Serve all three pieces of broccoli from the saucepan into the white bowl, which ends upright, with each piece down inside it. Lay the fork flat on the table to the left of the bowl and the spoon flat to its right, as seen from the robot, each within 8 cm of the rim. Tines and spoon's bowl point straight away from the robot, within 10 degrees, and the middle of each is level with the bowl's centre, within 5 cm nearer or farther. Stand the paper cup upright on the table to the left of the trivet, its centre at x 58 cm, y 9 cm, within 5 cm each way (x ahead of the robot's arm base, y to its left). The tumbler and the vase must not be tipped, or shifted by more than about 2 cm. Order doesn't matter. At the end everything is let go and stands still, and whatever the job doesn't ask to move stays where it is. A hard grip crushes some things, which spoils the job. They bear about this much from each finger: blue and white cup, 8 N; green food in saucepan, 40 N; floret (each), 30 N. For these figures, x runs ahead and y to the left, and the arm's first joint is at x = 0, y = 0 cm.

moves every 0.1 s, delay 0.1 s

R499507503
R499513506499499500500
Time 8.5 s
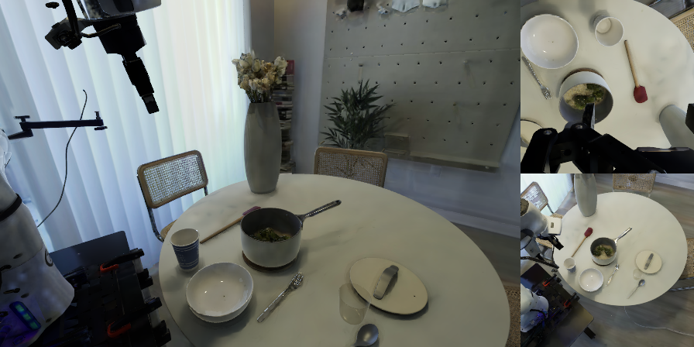C523 R441520392510596528452480586083e335472309

R498533513493493502500
R497550519487487503500
R498570525477477504500
R500583528470471506500
R502589530466467507500
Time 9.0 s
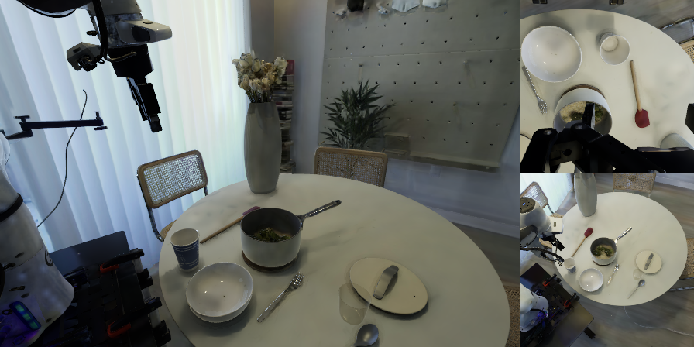C523 R438538397502599511439493579083e345465315

R504592532465465508500
R505591533464464509500
R506589536464464510500
R506589538464464511500
R506591541464465512500
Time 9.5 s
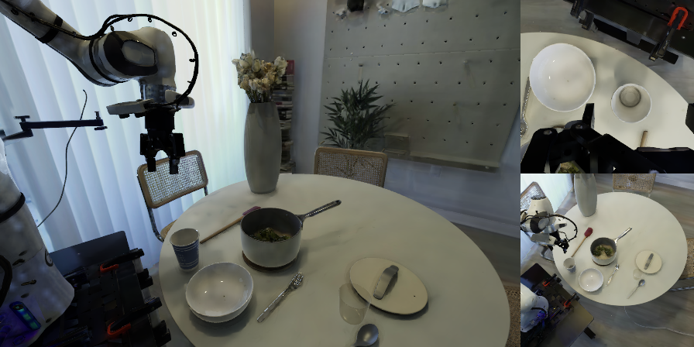C523 R435574405501592460409517537083e378453348

R505593542464466512500
R504594541463467511500
R504593540462468510500
R504592540462469509500
R505584535467473507500
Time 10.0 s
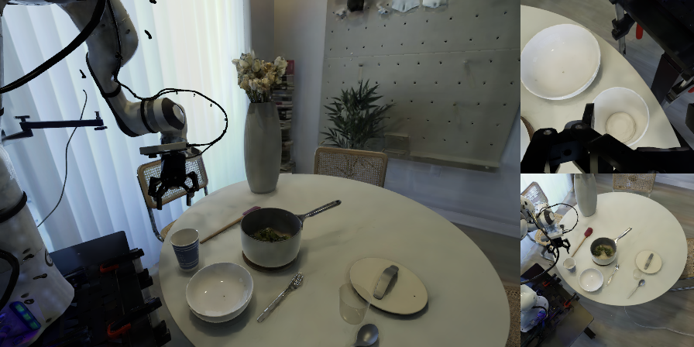C523 R435604415515569429401511490083e405465384

R506577530471477505500
R510558519480485503500
R513541510487491502500
R515522506492496501500
R515508504496498500500
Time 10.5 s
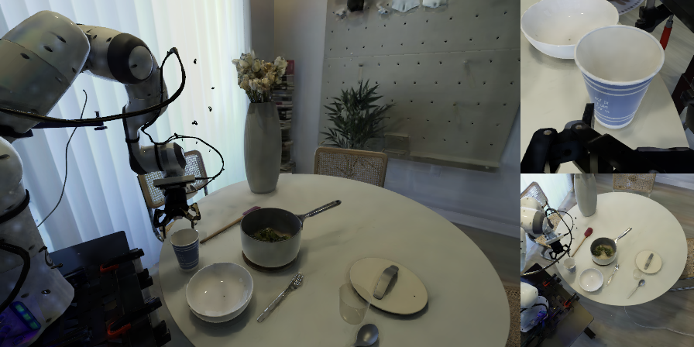C523 R434629419527551419405500469083e413492408

R512498505
R509494505
R507493505
R507493504
R506493503
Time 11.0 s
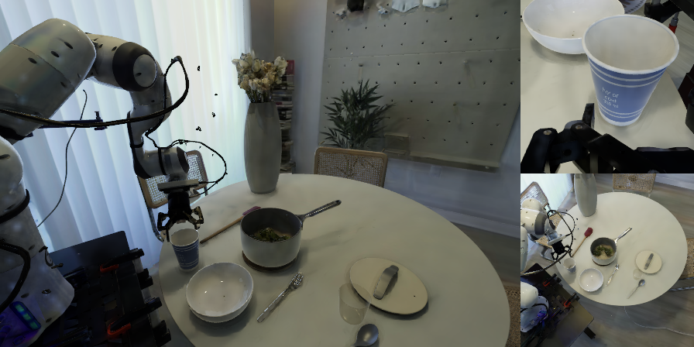C523 R436630420527551418405500469083e414495410

R505494503
R503496502
R502498501
hold
hold
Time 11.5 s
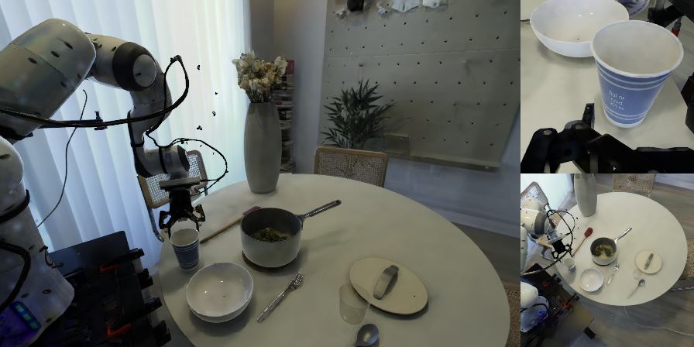C523 R437629421528550418405500468083e414495410

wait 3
R502502494
R504505489
R506509482
R507514476
R506518473
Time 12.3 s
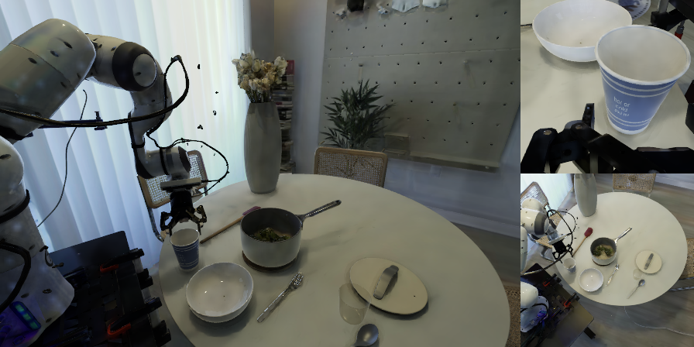C523 R440629417529547417406500467083e414495410

R506521472
R504521474503501501500
R503519477503501501500
R500516483504501501500
R498513488504501501500
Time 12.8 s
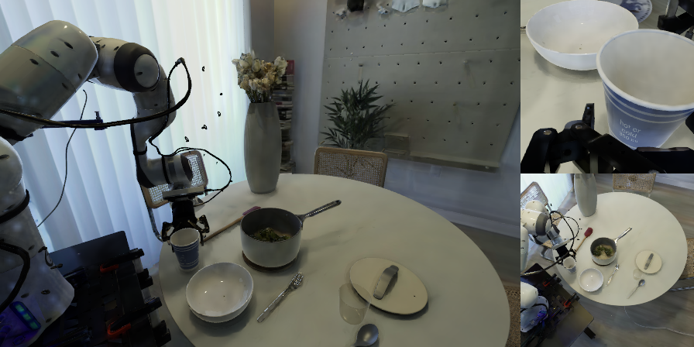C523 R443634409529546416406499466083e416496409

R497510492504501500500
R496509495504501500500
R496508496504502500500
R496508496504502500500
R496508496504502500495
R496508496504502500495
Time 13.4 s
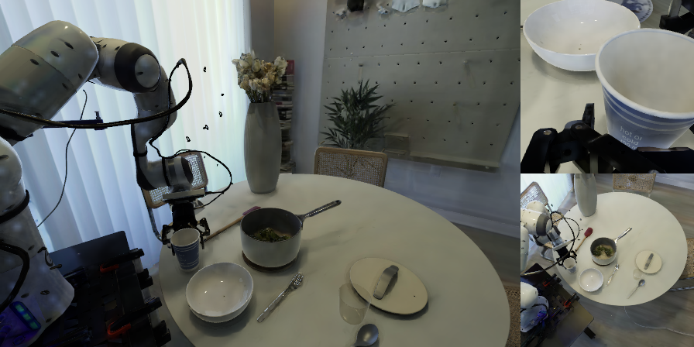C523 R443635408529547417406499466082e417496409

R496506496504502500500
R497503497
R498500499
R498498501
R499496502
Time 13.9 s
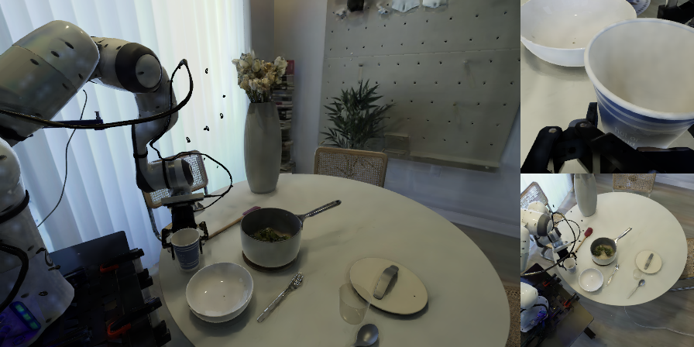C523 R442637407527550418405500468078e418496408

R499496502
R500496501
R501497500
R501498499
hold
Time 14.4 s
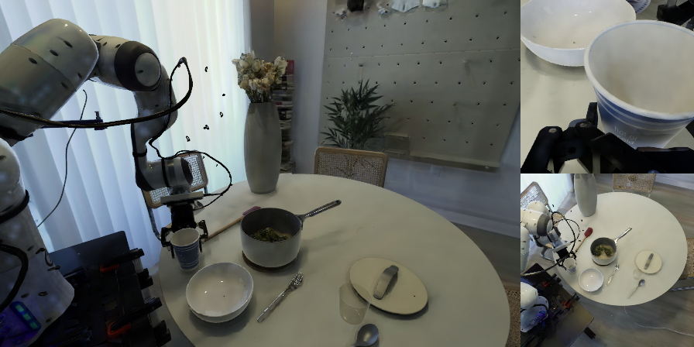C523 R442636408528550418405500468078e418495408

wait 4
R500496500
R500491500
R500486500
R500481500
R502474502
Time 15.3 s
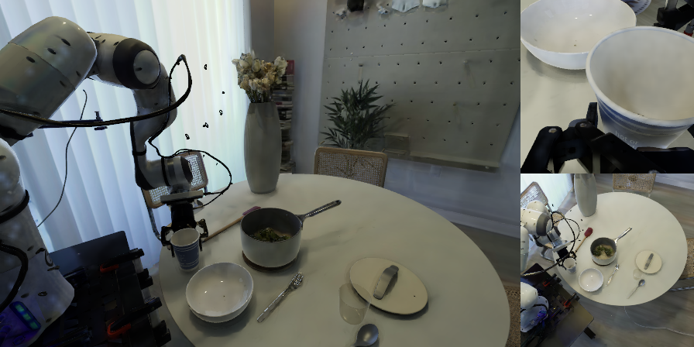C523 R442634408528550418405501468078e417493407

R503468504
R513473515
R522480524497500502500
R530488533497501502500
R535495538497501502500
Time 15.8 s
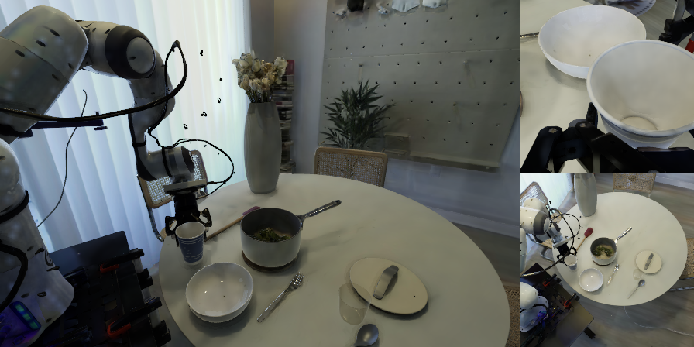C523 R449625415530552420406502466078e417490405

R537500541496502502500
R537505542496502502500
R537508543495502502500
R536510543495502501500
R536510544495502501500
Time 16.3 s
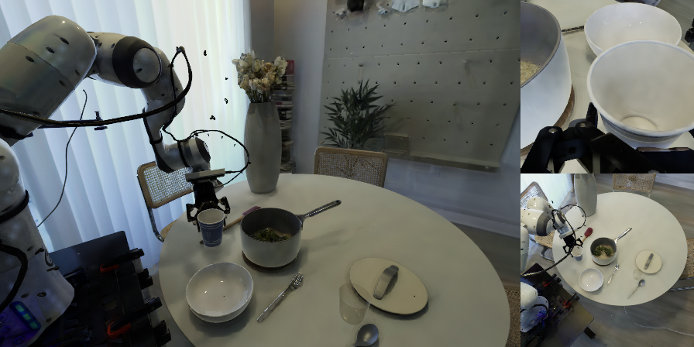C523 R464624429529553420406502467078e419498408

R536510544495501501500
R534511543495501501500
R531512541495501501500
R520520530495501501500
R510528520496501501500
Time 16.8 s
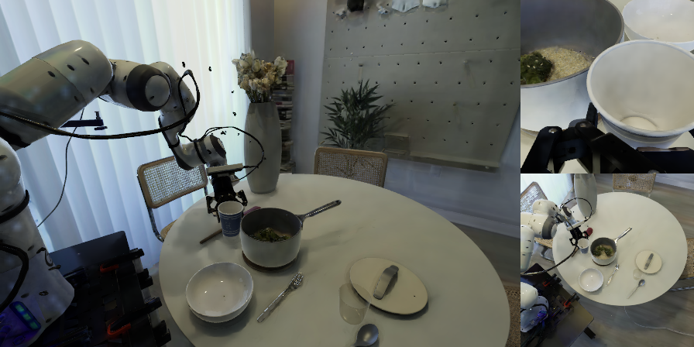C523 R476625441529552420406502467078e421510412

R502530511496501501500
R498527506496501501500
R497520504496501501500
R497514504496501501500
R497509504496500501500
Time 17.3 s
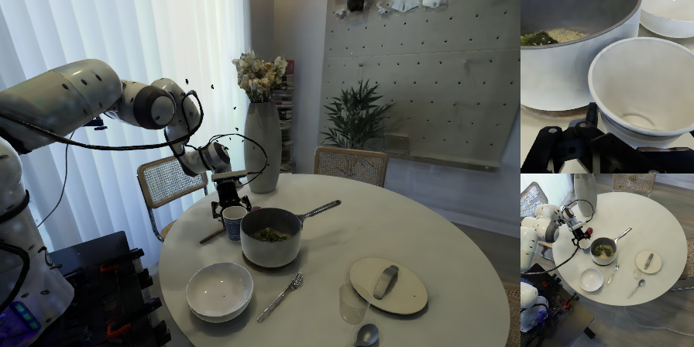C523 R477633443529552420406502467078e421520414

R497505503496500501500
R496504502496500501500
R496503502496501501500
R496503501496501501500
R496504502497501501500
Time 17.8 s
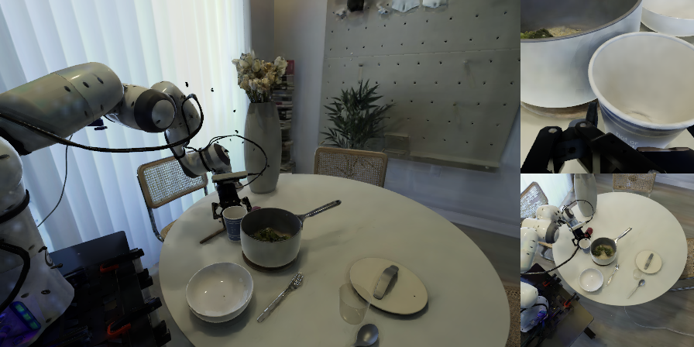C523 R477634443529550418406500467078e420522415

R498503504
R500501504
R501499503
R501498502
R501498500
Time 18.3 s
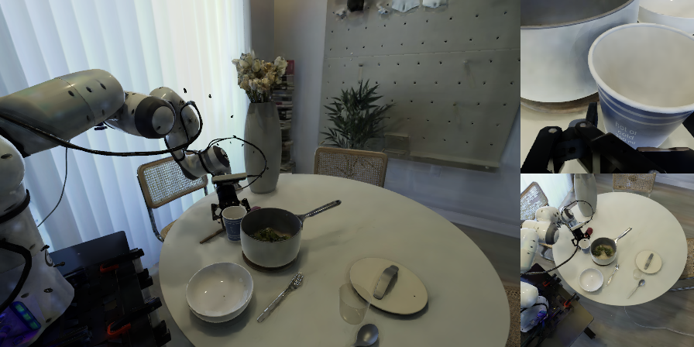C523 R476634444528549418405500468078e419526416

hold
hold
R499500498
R499500498
R499500498
R499500498
R499500498
R499500498
R499500498
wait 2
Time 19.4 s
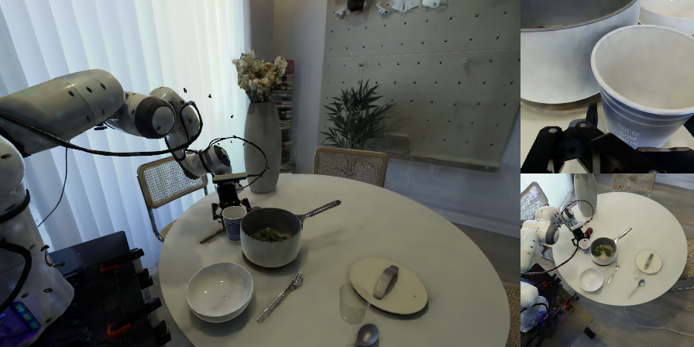C523 R476635444528549417405500468078e419526416

hold
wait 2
R500499501501500500505
R500498501501500500505
hold
hold
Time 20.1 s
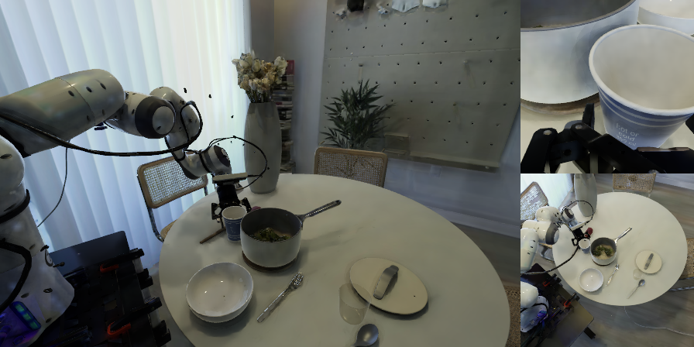C523 R476634443527549417405499468083e419525416

R498499507
R496499513
R490496531
R486492547
R485479545507503497500
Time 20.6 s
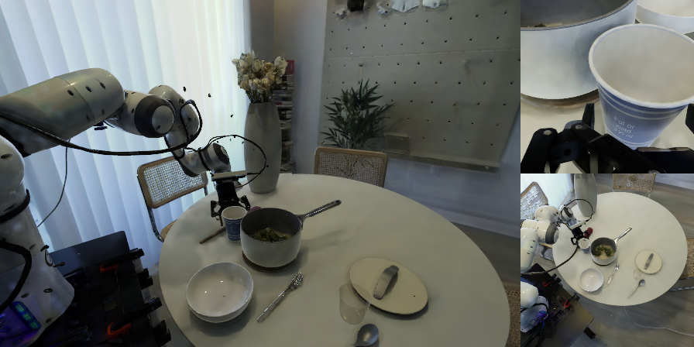C523 R474632449527551418405500468083e418524416

R487482533508504497500
R489469520516508495500
R495457505523512493500
R497457495522512494500
R497445482527514493500
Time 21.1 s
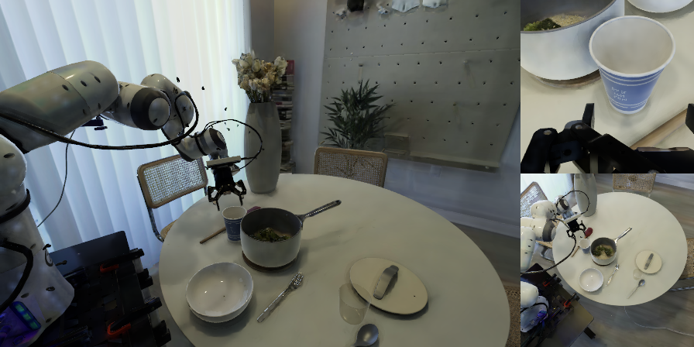C523 R472621460525565428403512477083e417513414

R494459477520510495500
R496459468524515493500
R499462461528520491500
R513468458531527490500
R525471455531533490500
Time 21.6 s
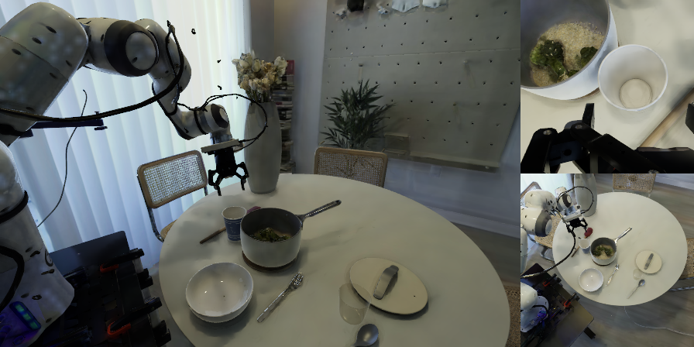C523 R476604452518586452404526511083e420482396

R536483454528537490500
R544495456526540490500
R548504460524541491500
R551508464524542492500
R553508467523542492486
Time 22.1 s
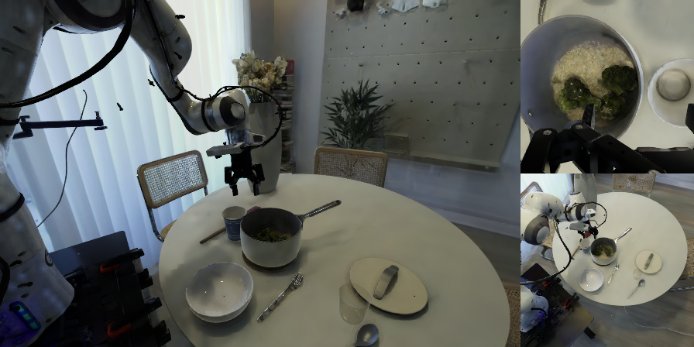C523 R491603436509596473424524561083e422470380

R555507469523541492486
R555508471523541492489
R555509472522541492500
R545525482521542495500
R535541493520541498500
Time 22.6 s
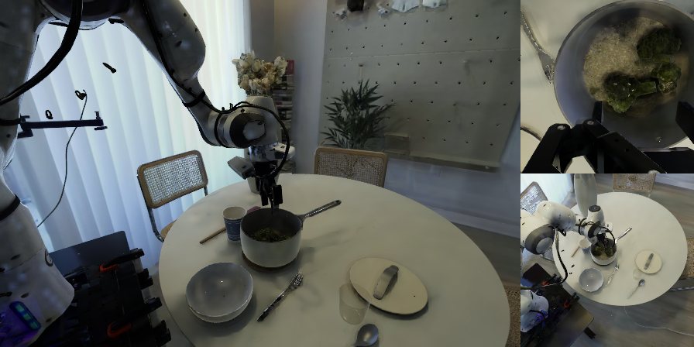C523 R510606421510600498471505596069e429470372

R525555505516534500500
R519563513513527501500
R515556517508516501500
R516546518505508500500
R518531517503503499500
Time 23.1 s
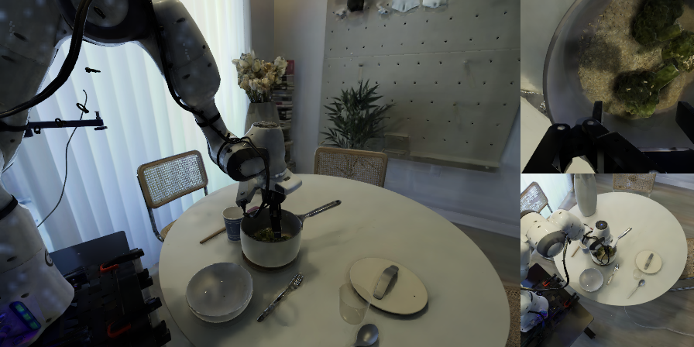C523 R513623420510599509505490599069e436477372

R519520515
R518513513
R516509512
R515508511
R514508511
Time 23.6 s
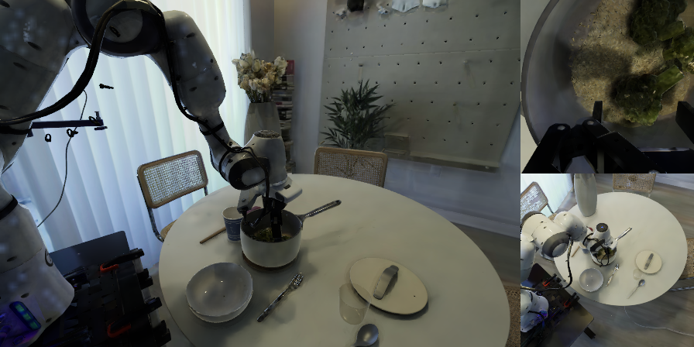C523 R514626421510599510506489599069e439481374

R513508510
R513508509
R511505507
R508502505
R505499503
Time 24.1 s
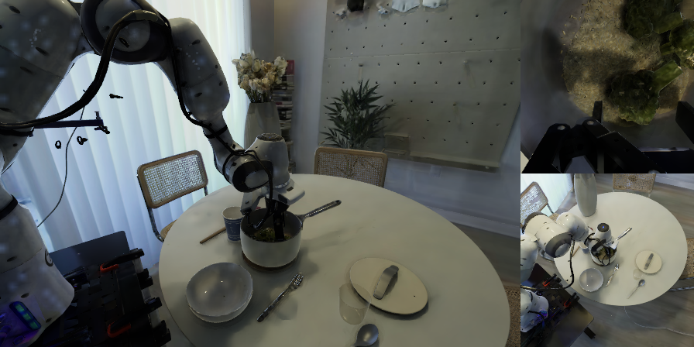C523 R517629423511599511506489599069e441484375

R502497501
R499497500
R498498499
R497498498
R497498498
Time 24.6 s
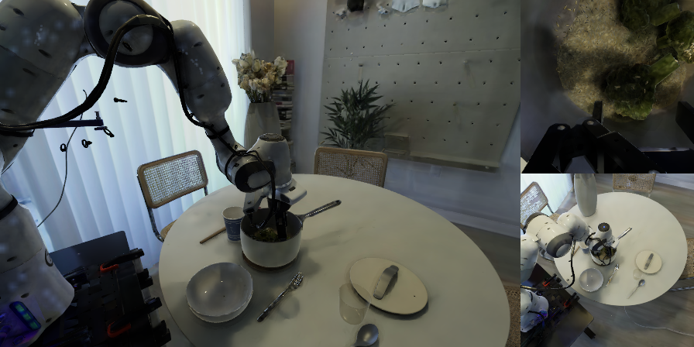C523 R518629424511599511505488599069e441485375

R497498498
R497498498
R497498498
R497498498
R497498498
R497504498
R497510499
R499519500
R501528501
R504531503
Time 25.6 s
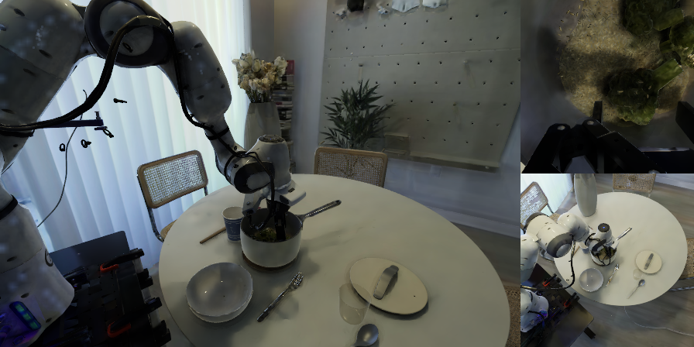C523 R516632423509599510505489599069e442486375

R508531505
R511524507
R512519507
R512513507
R511509507
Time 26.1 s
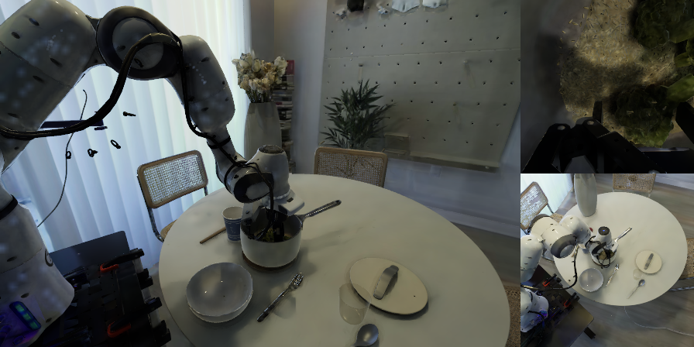C523 R516638423509599510505489599069e444490376

R510507506
R509507506
R508507504
R506506502
R504504500499499499460
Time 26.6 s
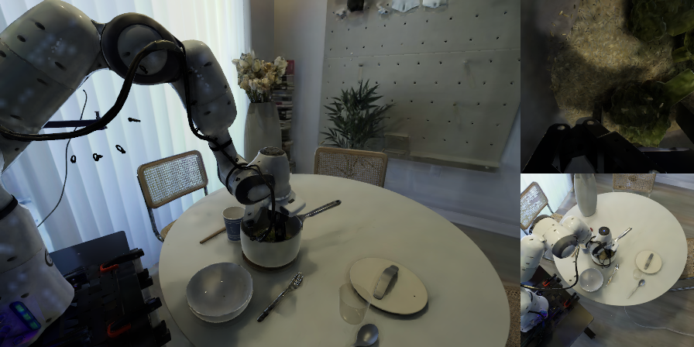C523 R518640425510599511505488599069e445492377

R502501500499499500460
R500499500499500500460
R499498499499500500460
R498498498499500500460
R498498498500500501460
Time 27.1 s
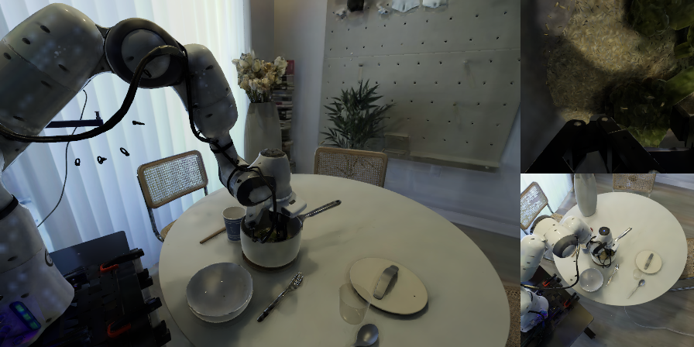C523 R519640425511599510504489599049e445493378

R498498499500500501460
R498498499
R498498499
R498498499
R498498499
R498498499
R498498499
R498498499
R498498499
R498498499
R498498500
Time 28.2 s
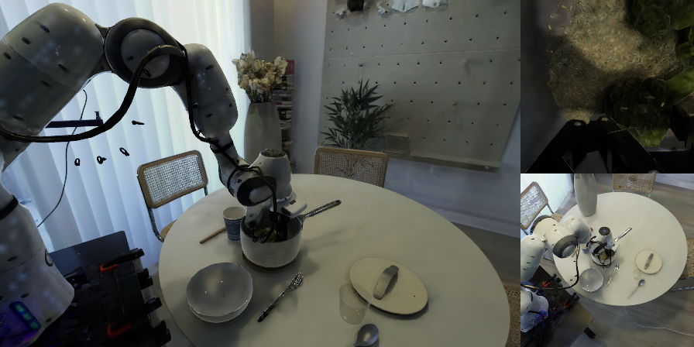C523 R519640425511599510505489599049e445493378

R498499500
hold
hold
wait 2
R498493498
R498486498
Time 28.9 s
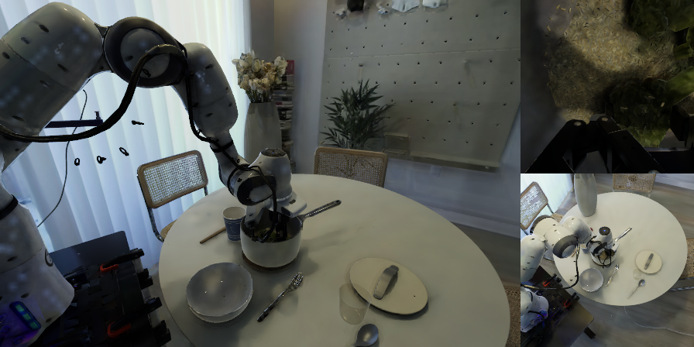C523 R518640425510599511505489599049e445491377

R496466496
R493449493
R484436484500498500490
R474428476500496500490
R457433461500492500490
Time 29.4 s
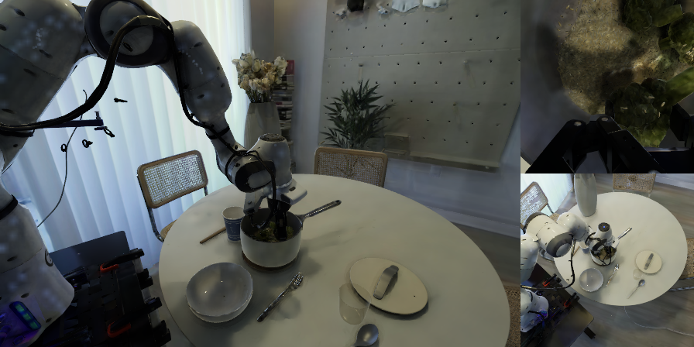C523 R517624423511599511503489599049e438480372

R443439450500489500490
R432455440500487500490
R426466435500485500490
R426487434500485499490
R430504436501485498490
